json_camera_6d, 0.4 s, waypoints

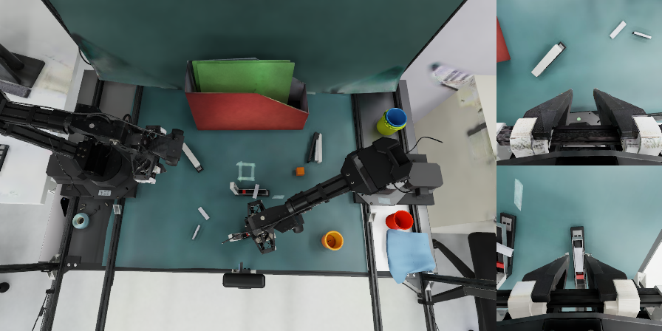R 47 198 900, 13 25 96, 27 92 -27, 19. L -241 -4 809, 22 34 92, -11 94 -32, 28. Camera 975, 1 -30 -95
{"right": {"position": [0.047, 0.198, 0.900], "rotation": [0.955, -0.294, -0.050, 0.270, 0.923, -0.274], "gripper": 0.019}, "left": {"position": [-0.241, -0.004, 0.809], "rotation": [0.970, 0.030, -0.240, -0.108, 0.942, -0.319], "gripper": 0.028}}

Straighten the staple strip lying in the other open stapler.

{"right": {"position": [0.083, 0.160, 0.871], "rotation": [0.952, 0.245, -0.183, -0.281, 0.935, -0.214], "gripper": 0.019}, "left": {"position": [-0.154, -0.042, 0.803], "rotation": [0.863, -0.506, -0.006, 0.449, 0.771, -0.451], "gripper": 0.028}}
